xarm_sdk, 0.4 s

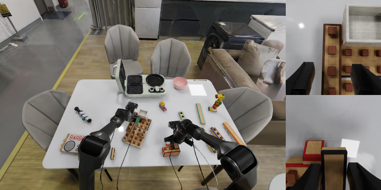R 291 -149 65, 6 1 -100, 9 -100 0, 31. L 459 113 85, 47 -20 -86, -40 -92 0, 43. Camera -74 79 875, 69 -4 -73, -3 -100 2
right.set_servo_cartesian([290.9, -149.4, 64.5, -179.8, -3.4, 5.1])
right.set_gripper_position(308)
left.set_servo_cartesian([458.8, 112.7, 85.3, 180.0, -30.5, -23.4])
left.set_gripper_position(438)

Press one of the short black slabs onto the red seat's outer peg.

right.set_servo_cartesian([288.4, -149.9, 63.5, -179.9, -3.2, 5.0])
right.set_gripper_position(175)
left.set_servo_cartesian([458.7, 112.5, 85.2, 179.9, -30.5, -23.4])
left.set_gripper_position(440)
